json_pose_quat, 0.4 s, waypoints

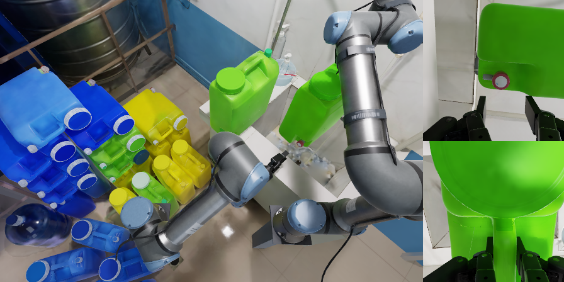R 471 -441 417, 0 -1 -100, 77 64 -1, 23. L 281 -291 98, 65 -76 0, 7 6 100, 45. Camera -165 23 1082, 46 2 -89, 2 -100 -1
{"right": {"position": [0.471, -0.441, 0.417], "rotation": [0.001, 0.425, 0.905, -0.004], "gripper": 0.023}, "left": {"position": [0.281, -0.291, 0.098], "rotation": [0.674, 0.652, 0.275, 0.212], "gripper": 0.045}}

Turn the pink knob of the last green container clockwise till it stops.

{"right": {"rotation": [0.002, 0.425, 0.905, -0.004], "gripper": 0.000}, "left": {"position": [0.342, -0.362, 0.096]}}
